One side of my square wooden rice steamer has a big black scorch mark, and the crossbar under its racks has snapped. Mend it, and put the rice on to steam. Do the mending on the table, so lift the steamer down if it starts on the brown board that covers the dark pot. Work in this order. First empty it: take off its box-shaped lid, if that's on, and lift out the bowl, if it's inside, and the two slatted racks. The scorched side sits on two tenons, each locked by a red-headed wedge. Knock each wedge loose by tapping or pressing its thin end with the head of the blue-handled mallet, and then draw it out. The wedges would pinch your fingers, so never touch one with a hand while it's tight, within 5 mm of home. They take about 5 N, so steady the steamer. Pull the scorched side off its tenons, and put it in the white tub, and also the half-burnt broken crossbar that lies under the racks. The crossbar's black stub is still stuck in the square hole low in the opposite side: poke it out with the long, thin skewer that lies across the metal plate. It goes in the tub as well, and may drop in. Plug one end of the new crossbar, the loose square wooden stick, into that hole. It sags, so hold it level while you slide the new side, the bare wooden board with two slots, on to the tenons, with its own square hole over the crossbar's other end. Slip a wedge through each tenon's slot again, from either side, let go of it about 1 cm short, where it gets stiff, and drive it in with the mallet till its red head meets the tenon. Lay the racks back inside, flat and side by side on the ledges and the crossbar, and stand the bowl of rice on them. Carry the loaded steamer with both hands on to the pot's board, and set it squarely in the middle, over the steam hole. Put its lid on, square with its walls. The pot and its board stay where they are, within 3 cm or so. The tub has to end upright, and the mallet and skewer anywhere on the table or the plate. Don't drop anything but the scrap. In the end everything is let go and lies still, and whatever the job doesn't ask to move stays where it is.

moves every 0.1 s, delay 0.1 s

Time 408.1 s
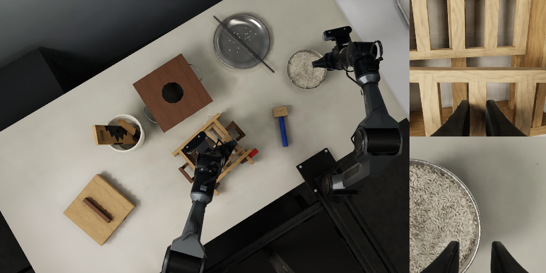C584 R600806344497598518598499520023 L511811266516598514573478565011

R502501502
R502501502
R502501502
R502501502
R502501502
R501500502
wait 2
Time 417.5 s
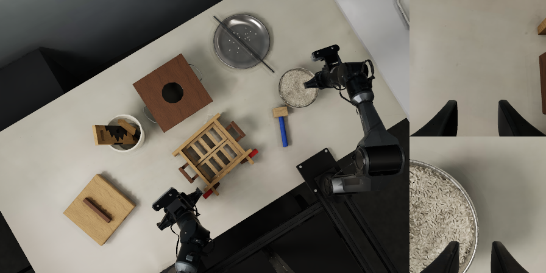C584 R592809330494598517595500532023 L474808234468587537575500566029

R499524505
R499518505
R500514504
R500510504
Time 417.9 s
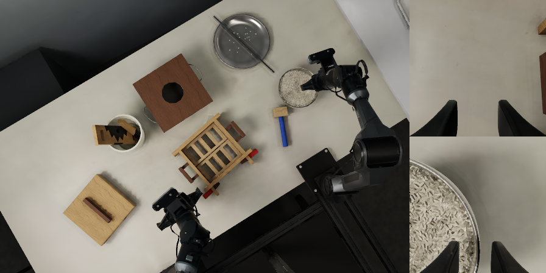C584 R592817330494599516595500532023 L474808234468587537575500566029

R500508503
R500507503
R500506503
R500507501
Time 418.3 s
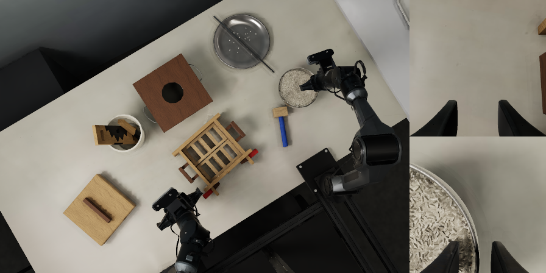C584 R592819331494598517595500532023 L474808234468587537575500566029

R500506500500500500477
R501506499500500500477
R502506499500500499491
R502506499499501499491
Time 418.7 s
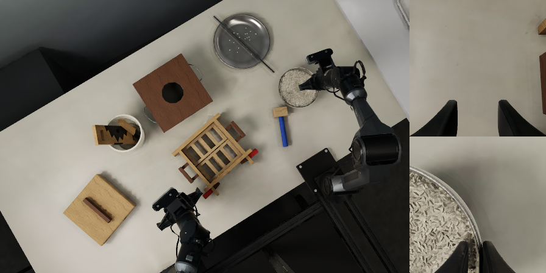C584 R591819331493598518595500532010 L474808234468587537575500566029

R502507498499501499491
R502503498
R503499497
R503499497
R503500497
R503500497
R503500497
R503500497
R503500497
R502500497
R502500498
R502500499
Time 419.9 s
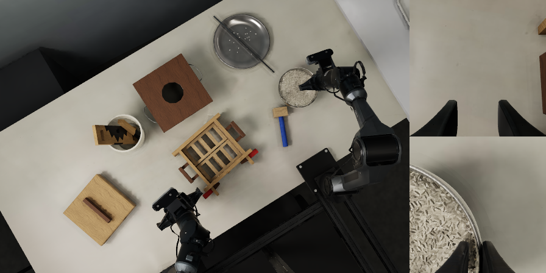C584 R591819331494598518595500531009 L474808234468587537575500566029

hold
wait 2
R500490503499499504492
R499480506497498509492
R498468505498498509492
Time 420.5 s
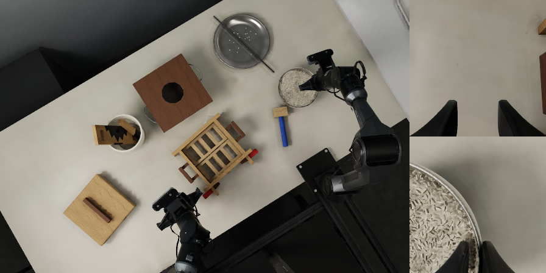C584 R591819330493599515595502532009 L474808234468587537575500566029

R497457507502499507493
R485449500504498505493
R474443493506497504493
R464454487505498504493
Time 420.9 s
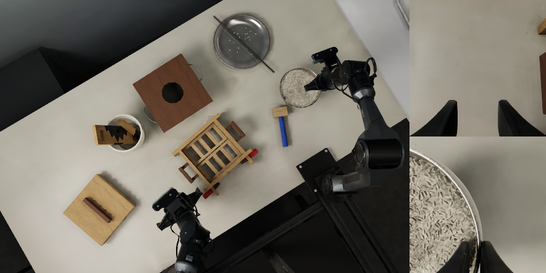C584 R591811327489599509593507536008 L474808234468587537575500566029

R458466484504498505493
R461476487503499505493
R461480487503500505493
R459481485503500506493
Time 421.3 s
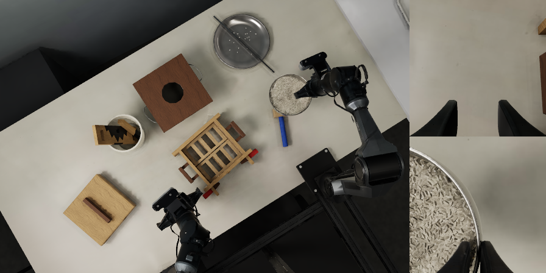C584 R580803320488599508591508540008 L474808234468587537575500566029

R461481486504501506493
R460479485504500506493
R458477485504500506493
R461476487504500506493
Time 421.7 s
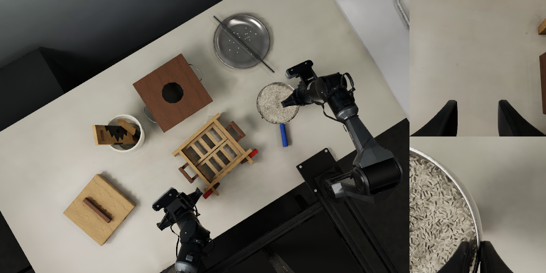C584 R570801313487599507590509542008 L474808234468587537575500566029

R460476486504500507493
R458475485504500507493
R460475487504500507493
R458476486505499507493
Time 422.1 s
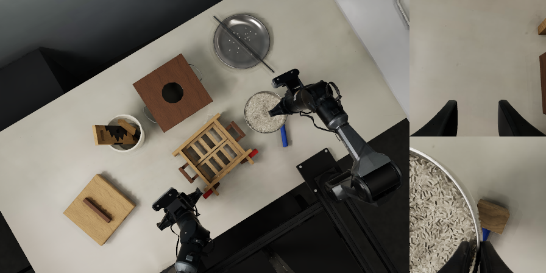C584 R560799305486599505589510544008 L474808234468587537575500566029

R456477484505499507493
R458478486505500507493
R457478484504500508493
R455478483504500508493
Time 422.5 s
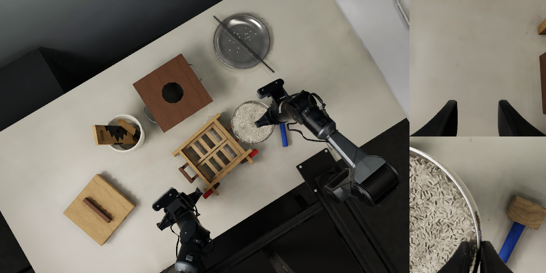C584 R549798298487599505588509547008 L474808234468587537575500566029

R457479484504500508493
R456479484504500508493
R454479482504499509493
R456478484504500509493
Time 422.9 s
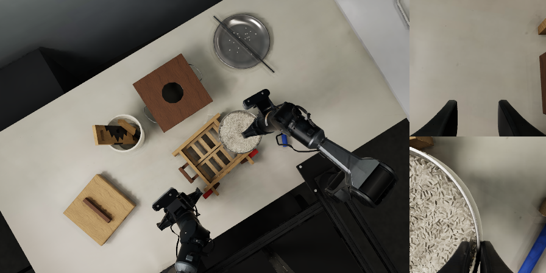C584 R539796290486599506587509549008 L474808234468587537575500566029

R454483484504500508493
R454487484504500508493
R457490485504500507493
R465488492503500508493
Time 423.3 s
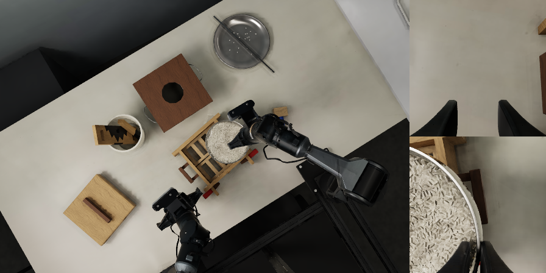C584 R529797283488599507586507551008 L474808234468587537575500566029

R470491497503501509493
R473493500504501509493
R473495500504500509493
R475495500503500508493
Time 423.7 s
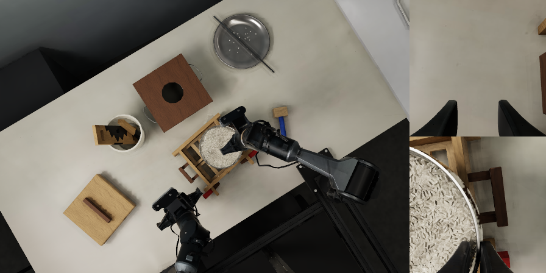C584 R525800280489599508586505551008 L474808234468587537575500566029

R477494500503500508493
R478493500503501508493
R478492500503501509493
R479492500502501509493
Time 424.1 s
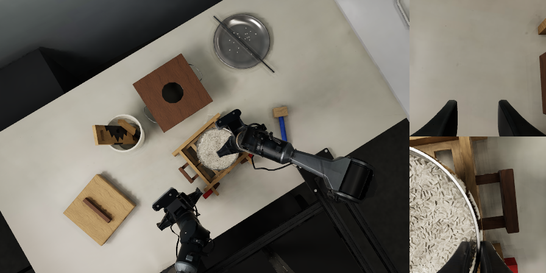C584 R523803279491599510585503552008 L474808234468587537575500566029

R479492500502500508493
R480491501502500508493
R481488502502500509493
R482486502502501509493
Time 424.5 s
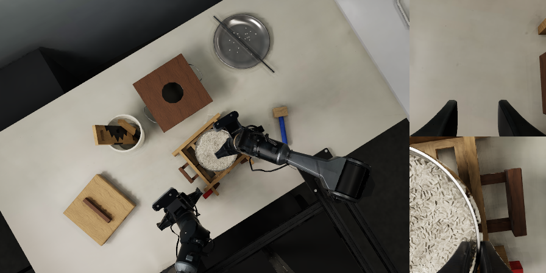C584 R522806278492599510585502552008 L474808234468587537575500566029

R482485503502501509493
R483485502502501509493
R483484502502501509493
R483484503502501510493
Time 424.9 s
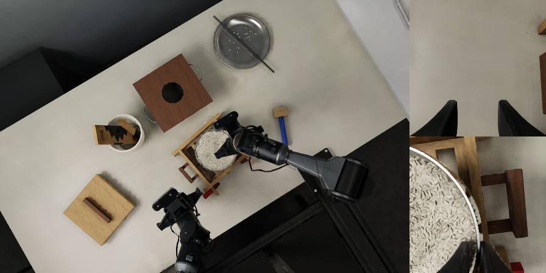C584 R522806278492599510585502552008 L474808234468587537575500566029

R483484503502500510493
R483484503502500509493
R483483503502500509493
R483483502502500509493
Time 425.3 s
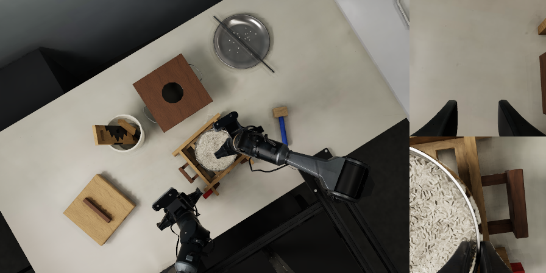C584 R522806278492599510586502552008 L474808234468587537575500566029

R483483503502500509493
R483483503502500509493
R483483502501500509493
R500500500500500500493
hold
R498497500
R495494500
R494494500
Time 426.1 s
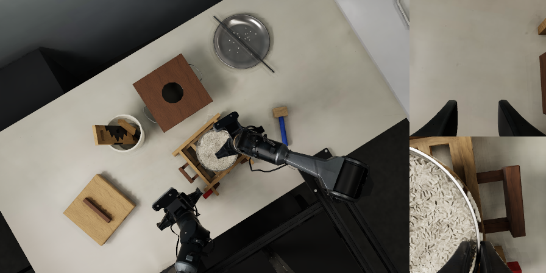C584 R523808278494599510585500552008 L474808234468587537575500566029

R491494499501500506493
R489495498501500509493
R488495498501500509493
R485495497501500511493
R482495496501500513493
R481495497501501513493
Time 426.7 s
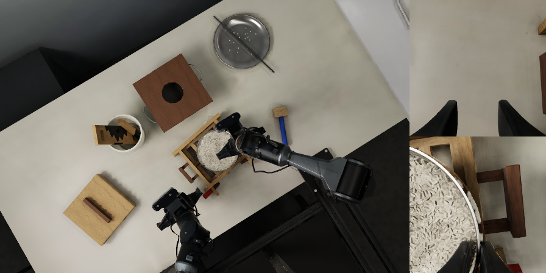C584 R523808278490599511585502552008 L474808234468587537575500566029

R482493498501501511493
R483492498500501509493
R484492498500501508493
R484492498500501508493
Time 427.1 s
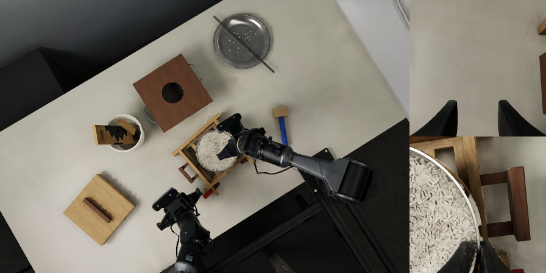C584 R523809278487598512585505552008 L474808234468587537575500566029

R484492498500501508493
R484492498500501508493
R484491498500501508493
R484491498500501508493
R486491499500501507493
R488491500500501506493
R488491501500501506493
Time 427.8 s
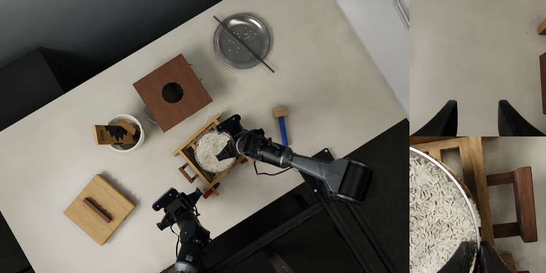C584 R521809277485598512585507552008 L474808234468587537575500566029

R489491501500500505493
R490491502500500505493
R491491502501500505493
R491490502501500505493
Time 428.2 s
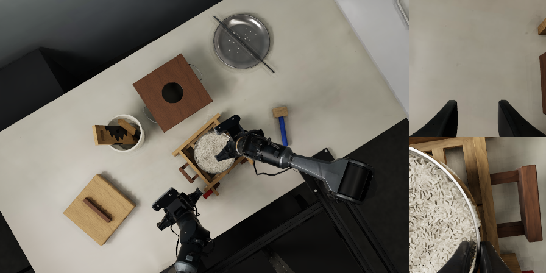C584 R521809277485598511585508552008 L474808234468587537575500566029

R491490503501500505493
R491490503501500505493
R491490503501500505493
R491490503501500505493
R491490503501500505493
R491490503501500505493
R488491504501500505493
R485491505501500505493
R486494505501500504493
R488497505501500504493
R490498504501500504493
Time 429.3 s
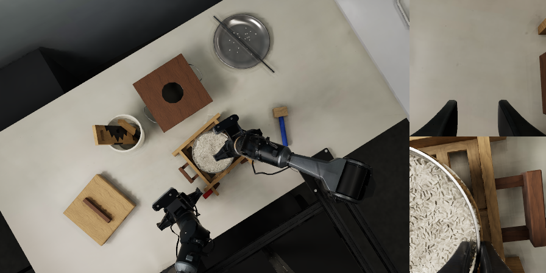C584 R519810277484598511585508552008 L474808234468587537575500566029

R491500503501500504493
R493503503501500503493
R494503503
R496502502
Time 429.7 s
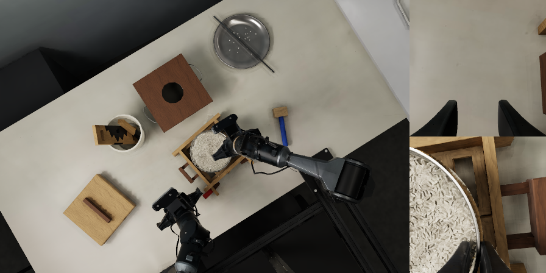C584 R518810278481598512585510552008 L474808234468587537575500566029

R497502502
R498502501
R498502501
R498502501
R498502501
R498502501
R498502501
R499502501
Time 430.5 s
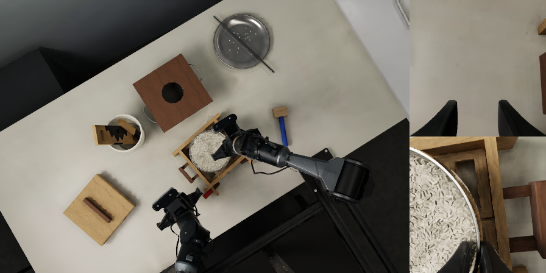C584 R517810278480597512585511552008 L474808234468587537575500566029

hold
hold
R502502500
R504503500
R505504499
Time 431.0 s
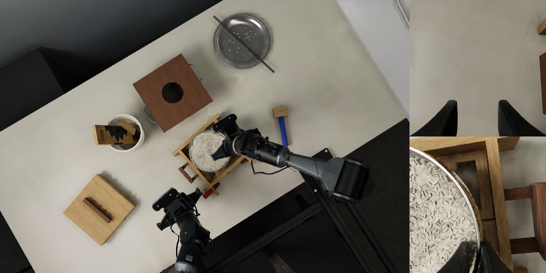C584 R517810278480597512585511552008 L474808234468587537575500566029

R507504499
R507505499
R506507499
R506508499
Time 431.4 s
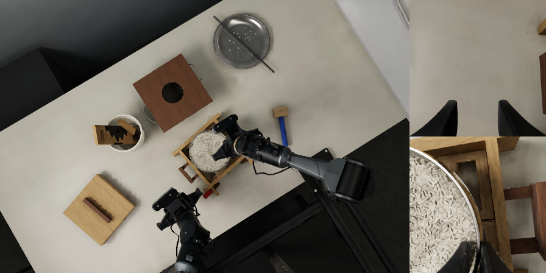C584 R517810278478597513585512552008 L474808234468587537575500566029

R506509499
R506511499
R506512499499501497493
R506511499499501497493
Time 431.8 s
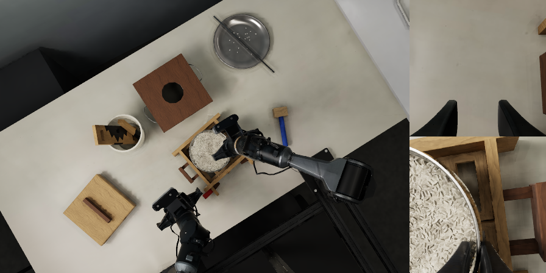C584 R517811278477597513585513552008 L474808234468587537575500566029

R506510498499500497493
R505510498499500497493
R505510498499500497493
R506510498499500497493
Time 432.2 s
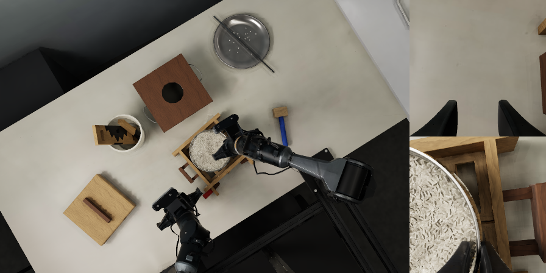C584 R517811278477596513585513552008 L474808234468587537575500566029

R506510498499500497493
R506510498499500497493
R506510498499500497493
R506510498499500496493
R505509497499500496493
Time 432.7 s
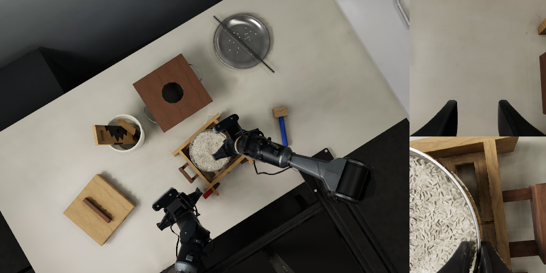C584 R517811278477596513585513552008 L474808234468587537575500566029

R505509497498500496493
R506509498498500496493
R505509498499500496493
R505509498499500496493
R506509498499500496493
R506509498499500496493
R505509497498500496515
R505509497498500496515
R506508497499500496511
R507507497499500496500
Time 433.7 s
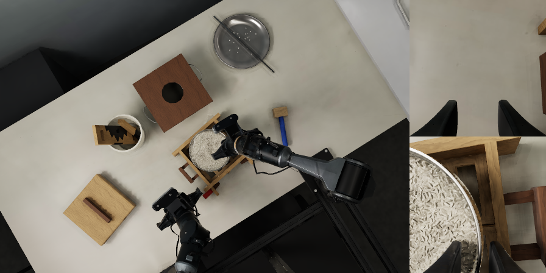C584 R517812278476596513585514552021 L474808234468587537575500566029

R508507497498500496500
R509507497498500495500
R509507496498500495500
R511493495499500496500
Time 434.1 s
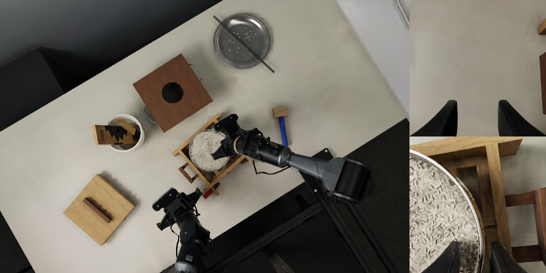C584 R516812279476596514585514551022 L474808234468587537575500566029

R513478494499500497500
R519474499503499498500 L511500510502500502500
R522474505508497499500 L523499520503500503500
R521481508510497499500 L526499524504500503500
R523494509511497499506 L527500525504500503500
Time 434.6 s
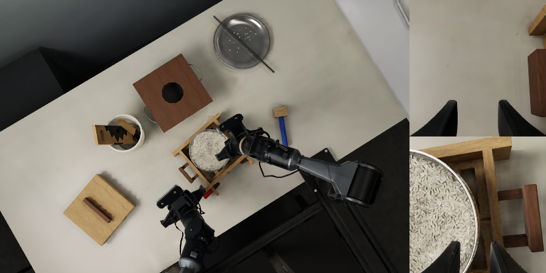C584 R520804279473595518583514554022 L478808237466586539575500566029

R521503509512496499506 L524502522504499503500
R517506508511496500500 L522503520503499503500
R514505507510496499500 L519503517503499503500
R511503504507497499500 L513502512
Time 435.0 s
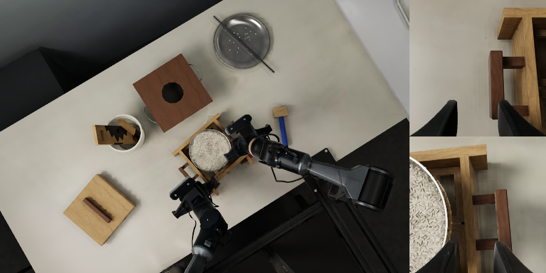C584 R525804282471591528581508558027 L485810244464583542575500566029

R510505505507497499500 L507500507
R510507505507496499500 L503499503
R510507505507496499500 L502499502
R509507505506496499500 L502499502
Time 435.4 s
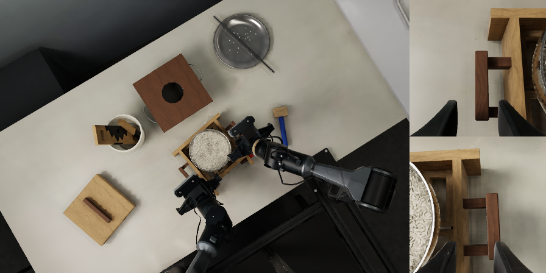C584 R526806284468589533579506561027 L487810246463582543575499566029

R509506505506497499500 L502499502
R509506505506497499500 L502499502
R509506505506497499500 L502499502
R508504504505498499500 L502499502
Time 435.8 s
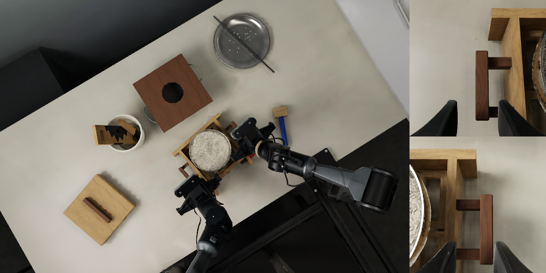C584 R527808285465586537576503565027 L487810246463582543575500566029

R507502503503499498500 L502500502
R506500502502500498500
R506500502502500497500
R506500502502500497500
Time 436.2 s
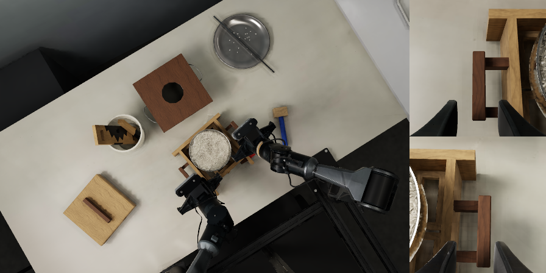C584 R528809285463585538575503566027 L488810246462582543575500566029

R506500501501501497500
R507500501501501497500
R507501501501501497500
R507500502501501497500
R507500502501501497500
